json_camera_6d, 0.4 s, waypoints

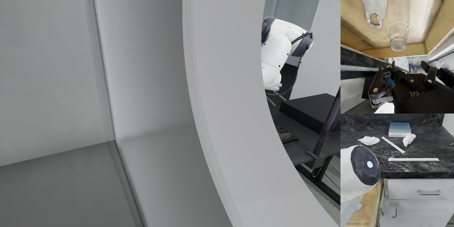R 253 307 881, 11 92 -38, 99 -7 12, 87. Camera 685, 0 -87 -49
{"arm": {"position": [0.253, 0.307, 0.881], "rotation": [-0.086, 0.394, 0.915, 0.990, -0.067, 0.123], "gripper": 0.087}}

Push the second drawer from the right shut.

{"arm": {"position": [0.376, 0.241, 0.991], "rotation": [-0.070, 0.098, 0.993, 0.997, -0.039, 0.074], "gripper": 0.087}}
